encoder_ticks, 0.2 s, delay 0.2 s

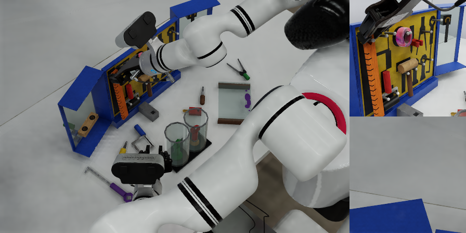R joints 106 120 -157 -41 46 54 89, 501 149 214, 72 18 -67, 24 -97 -1, 22. L joints -10 -65 167 81 -44 44 -7, 302 211 150, 62 -66 -42, -73 -69 0, 22. Camera -146 582 1050, 43 -42 -80, -70 -72 0
3250,3418,266,1582,2575,2657,3057,22,1933,1307,3953,2971,1549,2553,1966,22

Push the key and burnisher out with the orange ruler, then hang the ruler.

3244,3415,263,1576,2572,2653,3056,34,1933,1307,3953,2971,1549,2553,1966,23
